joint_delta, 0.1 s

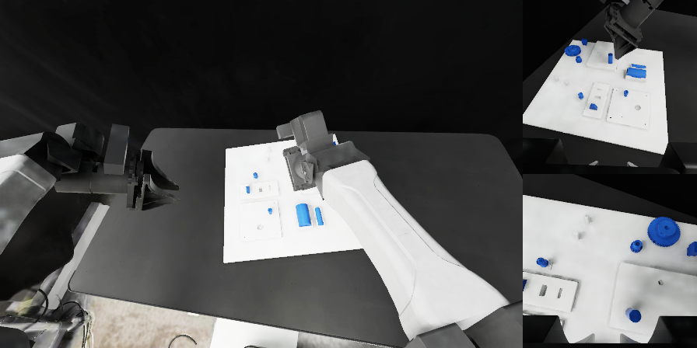R joints 22 125 109 -39 0 0, 489 -46 91, 54 22 -81, 38 -93 0, 28. L joints 16 108 100 -75 56 80, 389 243 176, 30 -78 -56, -93 -37 2, 31. Camera 188 -39 598, 53 17 -83, 13 -98 -12

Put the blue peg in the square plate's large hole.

R469550567441500499501 L500500500500500500501
